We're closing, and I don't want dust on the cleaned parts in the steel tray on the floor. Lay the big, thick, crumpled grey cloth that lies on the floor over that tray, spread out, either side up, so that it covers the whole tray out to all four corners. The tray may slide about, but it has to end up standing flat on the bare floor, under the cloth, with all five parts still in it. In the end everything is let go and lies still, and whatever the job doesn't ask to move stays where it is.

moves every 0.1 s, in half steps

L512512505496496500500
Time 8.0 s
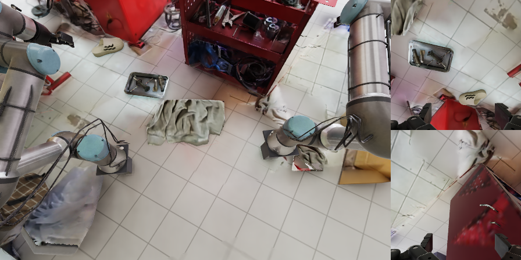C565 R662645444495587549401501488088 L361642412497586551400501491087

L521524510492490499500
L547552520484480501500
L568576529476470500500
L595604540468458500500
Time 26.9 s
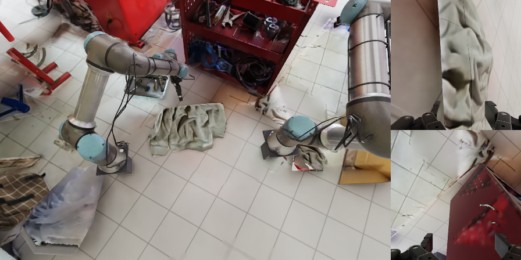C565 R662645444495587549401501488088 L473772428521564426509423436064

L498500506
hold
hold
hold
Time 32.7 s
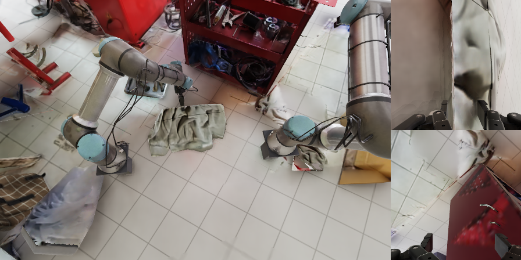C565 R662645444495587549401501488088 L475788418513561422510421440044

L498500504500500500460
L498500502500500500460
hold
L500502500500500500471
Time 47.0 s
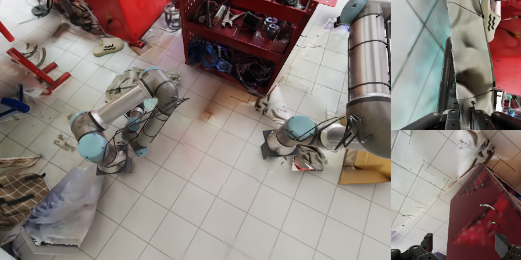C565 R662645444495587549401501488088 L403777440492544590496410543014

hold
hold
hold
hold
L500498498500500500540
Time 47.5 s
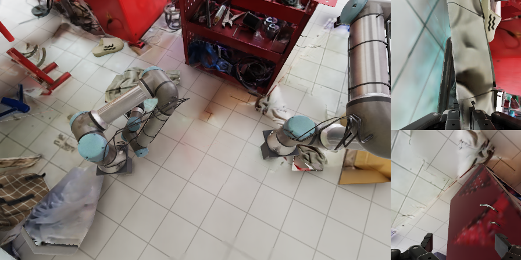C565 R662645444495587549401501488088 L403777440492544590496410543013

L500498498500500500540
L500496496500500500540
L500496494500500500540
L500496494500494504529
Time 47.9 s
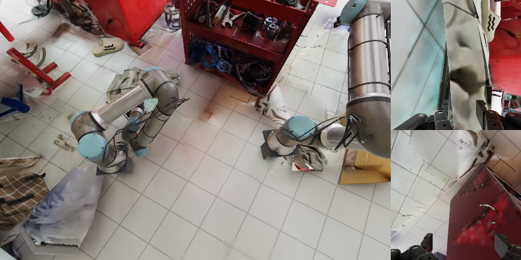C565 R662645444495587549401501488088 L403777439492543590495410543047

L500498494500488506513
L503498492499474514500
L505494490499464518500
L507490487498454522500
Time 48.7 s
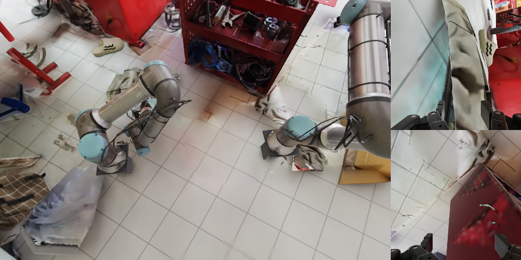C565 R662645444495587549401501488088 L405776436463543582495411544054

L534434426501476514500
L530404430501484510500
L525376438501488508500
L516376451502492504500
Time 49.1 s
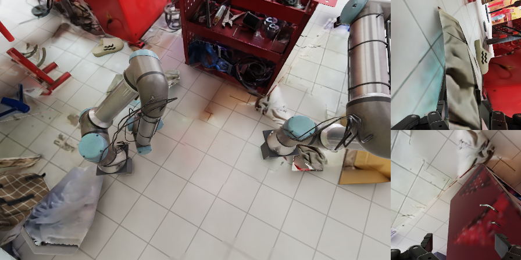C565 R662645444495587549401501488088 L409767429455541579496410544054

L509386465
L502420478
L499450488
L498474494
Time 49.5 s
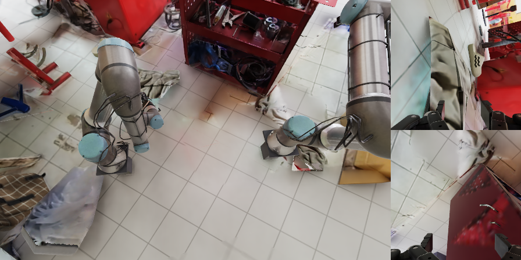C565 R662645444495587549401501488088 L410756426454540579496410543054

L498488496
L498494498
hold
hold
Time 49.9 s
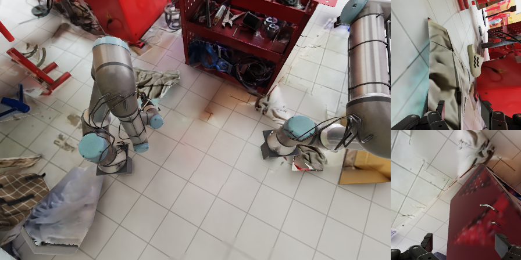C565 R662645444495587549401501488088 L410755426454540579496410543054

hold
hold
hold
hold
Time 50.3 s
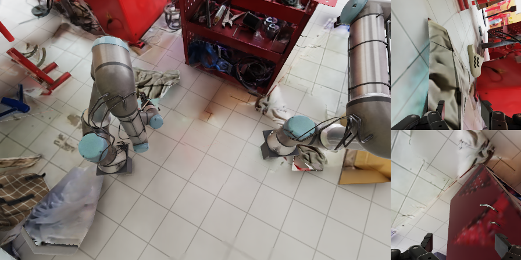C565 R662645444495587549401501488088 L410755426454540579495410543054

hold
hold
hold
hold
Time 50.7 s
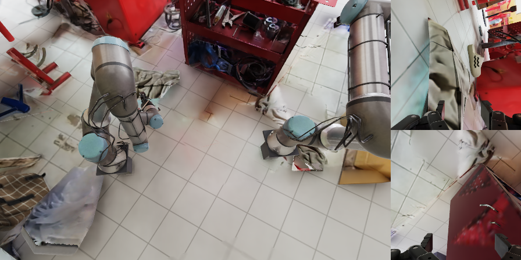C565 R662645444495587549401501488088 L410755426454540579495410543054

hold
hold
hold
hold
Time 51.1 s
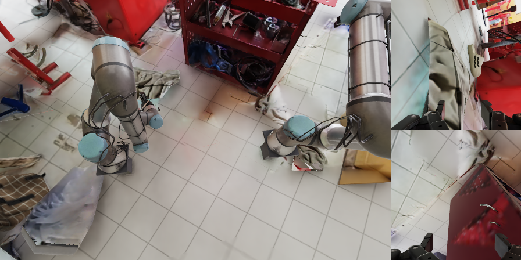C565 R662645444495587549401501488088 L410755426454540579496410543054

done
